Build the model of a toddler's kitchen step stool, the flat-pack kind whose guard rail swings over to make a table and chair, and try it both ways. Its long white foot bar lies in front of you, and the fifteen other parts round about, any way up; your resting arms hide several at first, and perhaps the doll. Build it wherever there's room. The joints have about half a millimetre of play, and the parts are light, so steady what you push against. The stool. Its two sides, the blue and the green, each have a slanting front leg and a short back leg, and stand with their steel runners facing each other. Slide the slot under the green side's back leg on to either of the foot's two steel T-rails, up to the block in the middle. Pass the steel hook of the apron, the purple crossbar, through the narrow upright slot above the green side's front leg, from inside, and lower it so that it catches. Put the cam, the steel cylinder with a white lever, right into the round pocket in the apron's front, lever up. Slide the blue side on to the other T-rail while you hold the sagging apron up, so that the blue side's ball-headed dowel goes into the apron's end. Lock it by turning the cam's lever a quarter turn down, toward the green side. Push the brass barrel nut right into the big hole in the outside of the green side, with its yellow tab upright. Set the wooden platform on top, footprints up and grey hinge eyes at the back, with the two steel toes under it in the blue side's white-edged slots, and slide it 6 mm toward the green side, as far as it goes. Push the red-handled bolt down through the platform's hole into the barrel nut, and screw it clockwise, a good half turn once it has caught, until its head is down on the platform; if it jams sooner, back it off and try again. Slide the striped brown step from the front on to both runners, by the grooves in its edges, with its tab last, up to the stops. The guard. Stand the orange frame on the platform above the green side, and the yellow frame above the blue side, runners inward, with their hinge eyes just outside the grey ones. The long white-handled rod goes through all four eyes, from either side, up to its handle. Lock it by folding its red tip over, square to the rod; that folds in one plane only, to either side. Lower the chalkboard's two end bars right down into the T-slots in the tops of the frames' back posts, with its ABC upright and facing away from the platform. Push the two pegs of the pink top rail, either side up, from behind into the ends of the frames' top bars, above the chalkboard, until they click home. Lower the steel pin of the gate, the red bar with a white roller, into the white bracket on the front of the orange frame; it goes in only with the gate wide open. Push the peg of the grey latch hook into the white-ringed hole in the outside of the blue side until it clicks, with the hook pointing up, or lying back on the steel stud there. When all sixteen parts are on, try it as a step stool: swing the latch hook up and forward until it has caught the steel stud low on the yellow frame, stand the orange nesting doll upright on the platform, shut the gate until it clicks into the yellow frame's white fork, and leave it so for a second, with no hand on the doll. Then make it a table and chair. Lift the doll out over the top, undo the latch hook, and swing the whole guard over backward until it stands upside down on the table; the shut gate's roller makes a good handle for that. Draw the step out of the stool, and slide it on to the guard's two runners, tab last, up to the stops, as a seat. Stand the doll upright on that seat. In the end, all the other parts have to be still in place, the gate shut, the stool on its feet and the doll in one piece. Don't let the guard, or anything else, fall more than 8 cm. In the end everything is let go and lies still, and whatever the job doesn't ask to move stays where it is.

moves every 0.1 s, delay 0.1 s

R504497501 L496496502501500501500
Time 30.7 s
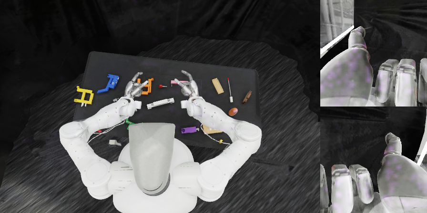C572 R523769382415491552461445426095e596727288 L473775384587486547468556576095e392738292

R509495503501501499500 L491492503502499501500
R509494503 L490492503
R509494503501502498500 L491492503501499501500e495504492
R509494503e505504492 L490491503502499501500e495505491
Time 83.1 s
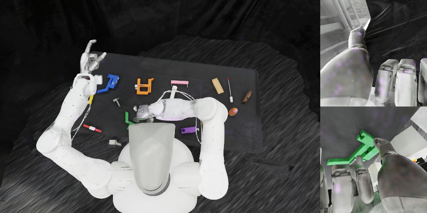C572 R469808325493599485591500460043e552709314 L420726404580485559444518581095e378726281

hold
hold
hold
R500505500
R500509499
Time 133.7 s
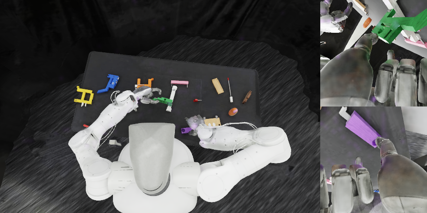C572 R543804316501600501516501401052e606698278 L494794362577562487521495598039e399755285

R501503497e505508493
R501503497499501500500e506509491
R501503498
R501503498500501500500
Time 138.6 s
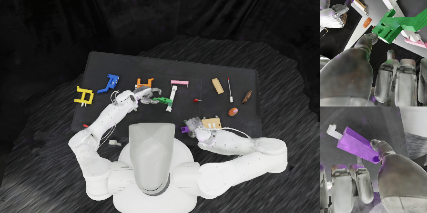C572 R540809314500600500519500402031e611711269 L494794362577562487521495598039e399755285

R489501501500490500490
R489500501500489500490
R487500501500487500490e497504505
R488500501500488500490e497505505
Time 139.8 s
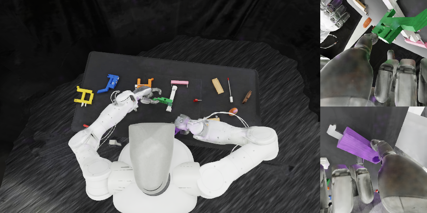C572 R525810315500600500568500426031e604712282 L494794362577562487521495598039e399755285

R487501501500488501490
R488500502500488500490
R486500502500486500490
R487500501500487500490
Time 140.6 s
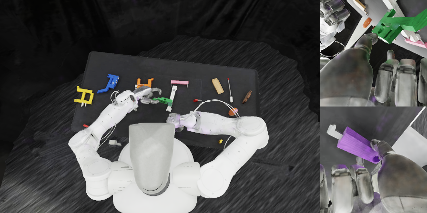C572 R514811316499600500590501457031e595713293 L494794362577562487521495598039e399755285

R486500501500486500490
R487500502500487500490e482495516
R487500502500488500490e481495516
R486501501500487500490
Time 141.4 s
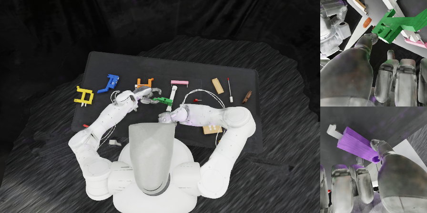C572 R504811318499600500600501492031e582712304 L494794362577562487521495598039e399755285

R492500500500492500490e480489511
R493501501500494500490
R492502501500493500490
R491502500500492500490
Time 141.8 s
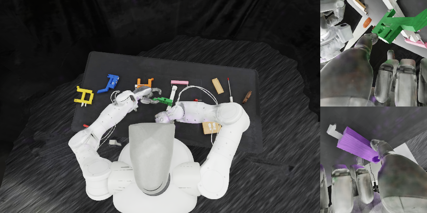C572 R500811318499600500600501505031e575710308 L494794362577562487521495598039e399755285

R493502500500493500490e481493508
R495501500500496500490e483490507
R497503501501498500490
R498505500500498501490
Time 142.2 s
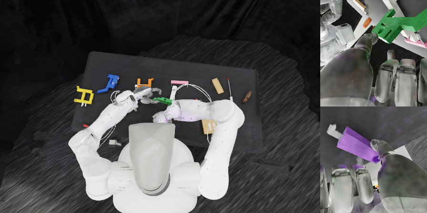C572 R498812318499600500599501513031e569708310 L494794362577562487521495598039e399755285

R498505500
R499504500e488496504
R499504500500499500490e487494504
R498503501
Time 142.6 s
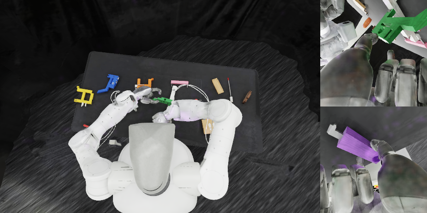C572 R497814318498600499599502515031e566708311 L494794362577562487521495598039e399755285

R498503500500499500490
R499504499
R500502499
R500502500e491495502
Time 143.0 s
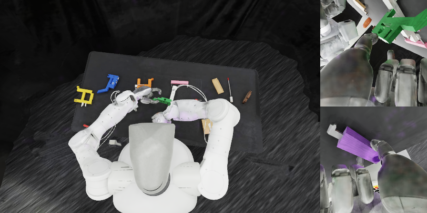C572 R497815318499600499599501516031e564708312 L494794362577562487521495598039e399755285

R499503501e489495503
R499503501
R500503500
R500504500
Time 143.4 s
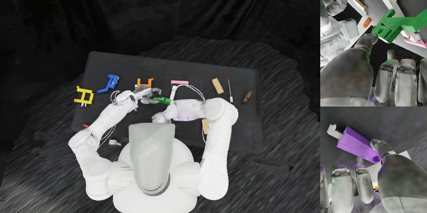C572 R497817318499600499599501516031e561707313 L494794362577562487521495598039e399755285

R499504500
R499503500
R500502500e492497502
Re493496502
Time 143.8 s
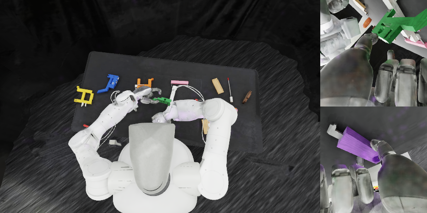C572 R497818318499600499599501516031e561708313 L494794362577562487521495598039e399755285

hold
hold
hold
R500500500500499500514
R500500500500499500509
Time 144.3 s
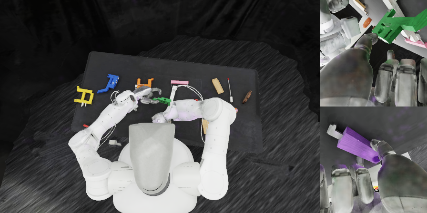C572 R497818318498600499599502516031e559707313 L494794362577562487521495598039e399755285

R500500500500500500509
hold
hold
hold
R500500501500500500519
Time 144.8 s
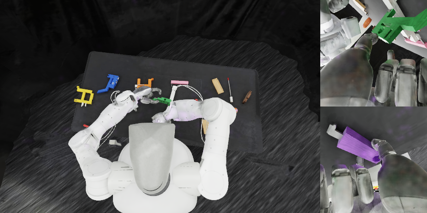C572 R497818318499600499599502516034e559707313 L494794362577562487521495598039e399755285

R500499503500500500519
R500499503500500500510
R500499503
hold
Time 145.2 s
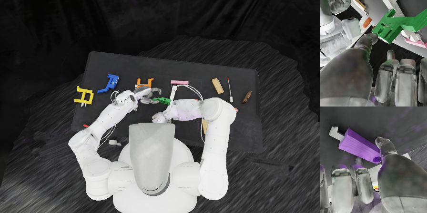C572 R497818319499600500599501516052e559707313 L494794362577562487521495598039e399755285

Re495497501
Re495497501
hold
hold
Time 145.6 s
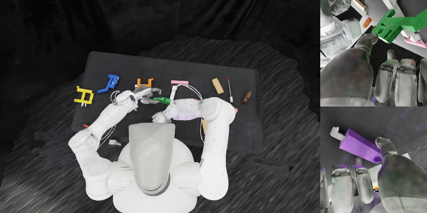C572 R497818320499600499599502516052e558707313 L494794362577562487521495598039e399755285

hold
hold
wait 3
R500497500
R500494500
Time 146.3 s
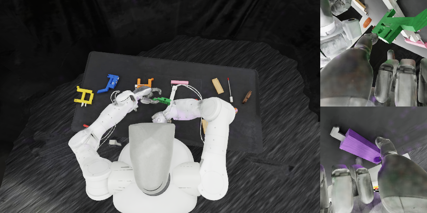C572 R497818320499600500599502516052e558706313 L494794362577562487521495598039e399755285

R500489500
R501486500
R501487500
R503488498e498485499
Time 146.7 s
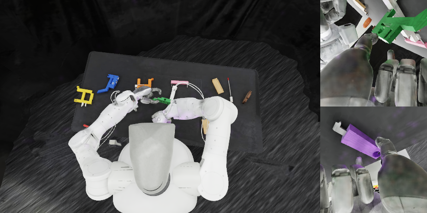C572 R497813320498600500599502516052e559702313 L494794362577562487521495598039e399755285

R506488496e499484499
R507489496
R507490497
R509492496
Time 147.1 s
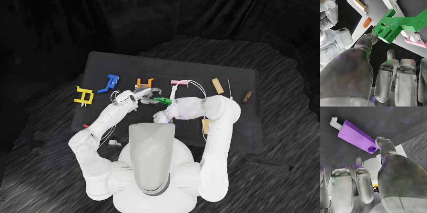C572 R499808318498600499599502516052e560697312 L494794362577562487521495598039e399755285

R511494494
R511494494
R511494494e503489497
R511494494e503489497
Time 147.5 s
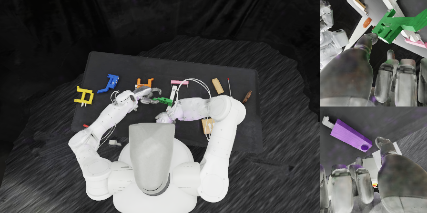C572 R503805316499600500599502516052e564693311 L494794362577562487521495598039e399755285

R511494494
R509496495
R509496495
R511496494
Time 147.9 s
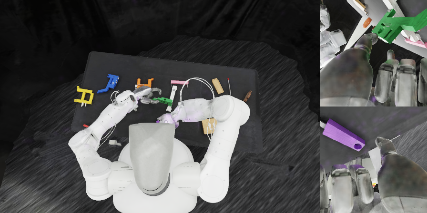C572 R507803313499600499599501516052e566689309 L494794362577562487521495598039e399755285

R511495494
R511495493
R512495493
R512495494
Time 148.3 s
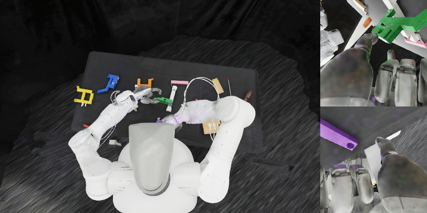C572 R512801310499600499599501516052e570687307 L494794362577562487521495598039e399755285

R511495494
R508497495
R507497496
R508496496
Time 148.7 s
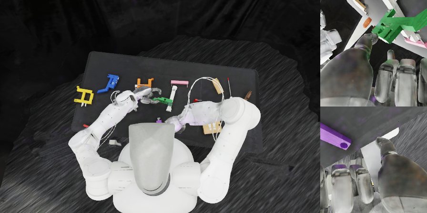C572 R516799308499600500599501516052e573685305 L494794362577562487521495598039e399755285

R508497496
R507497496
R506497496
R506497496
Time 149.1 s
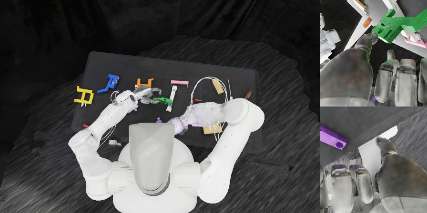C572 R519798306499600500599501516052e575683303 L494794362577562487521495598039e399755285

R506498497
R505498497e498495499
R504498497e497495499
R504498498
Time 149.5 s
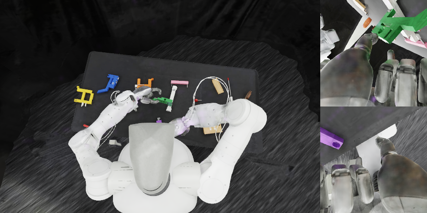C572 R521797305499600500599502516052e576681302 L494794362577562487521495598039e399755285

R504499498
R503499498
R503499498
R502499499
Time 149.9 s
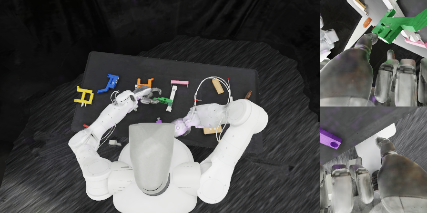C572 R523797304499600500599501516052e577680302 L494794362577562487521495598039e399755285

R502499499
R502499498
R503499498
R503499498e497496500
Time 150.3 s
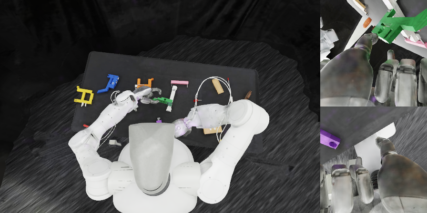C572 R524796303499600500599501516052e577680301 L494794362577562487521495598039e399755285

R503499498e496495500
R503498498
R503498498
R503499498
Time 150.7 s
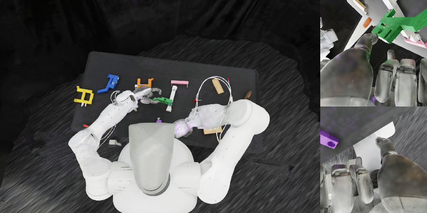C572 R525795303499600500599501516052e577678301 L494794362577562487521495598039e399755285

R502500499
hold
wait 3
L500496496501503501500
L500493493502505502500
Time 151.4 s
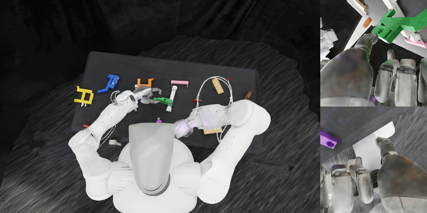C572 R525795302499600500599502516052e577678300 L494793362577562486522495597039e399755285

L500492491504507504500
L501493489504508505500
L500492489504508504500
L500494491503506503500
